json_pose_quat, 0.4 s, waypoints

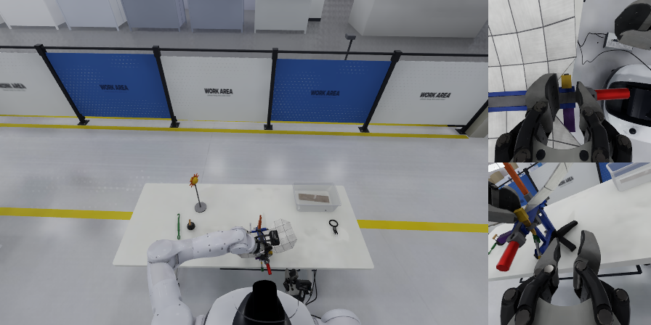R 310 -176 148, 99 13 2, 13 -91 -39, 27. L 380 -74 190, 12 -64 -76, -99 -16 -2, 21. Camera -101 44 1323, 70 2 -71, 3 -100 0
{"right": {"position": [0.310, -0.176, 0.148], "rotation": [0.189, -0.692, 0.095, -0.690], "gripper": 0.027}, "left": {"position": [0.380, -0.074, 0.190], "rotation": [0.218, 0.713, -0.610, 0.268], "gripper": 0.021}}

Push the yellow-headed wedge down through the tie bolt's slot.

{"left": {"position": [0.378, -0.061, 0.203], "rotation": [0.217, 0.714, -0.609, 0.268], "gripper": 0.022}}
